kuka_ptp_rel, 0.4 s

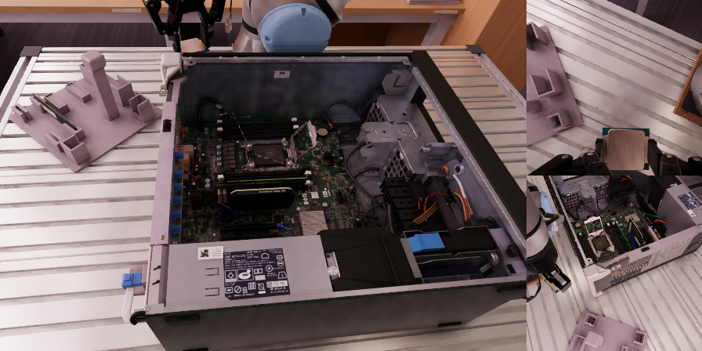R joints 6 -137 145 -99 -92 -107, 147 -164 121, 0 1 -100, -39 92 1, 51. Camera 738 -127 483, -60 13 -79, 12 99 7

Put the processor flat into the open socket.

PTP_REL {A1 2.60, A2 -0.09, A3 -3.02, A4 3.36, A5 0.06, A6 3.40}
GRIP(10.6)
